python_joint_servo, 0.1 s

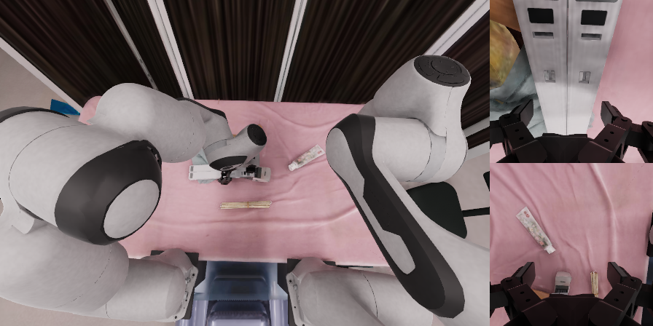R joints -1 -41 1 -153 0 114 45, 338 -253 326, 3 -2 -100, -100 1 -3, 85. L joints -2 18 -24 -142 43 137 -22, 378 108 40, -3 39 -92, -100 -7 0, 80. Camera 93 6 871, 36 1 -93, 5 -100 1
right.servo_j([-0.010, -0.712, 0.012, -2.666, -0.008, 1.983, 0.792])
right.gripper.move(0.085)
left.servo_j([-0.032, 0.312, -0.426, -2.481, 0.743, 2.398, -0.385])
left.gripper.move(0.080)

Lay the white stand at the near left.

left.servo_j([-0.036, 0.325, -0.420, -2.477, 0.754, 2.403, -0.394])
left.gripper.move(0.040)
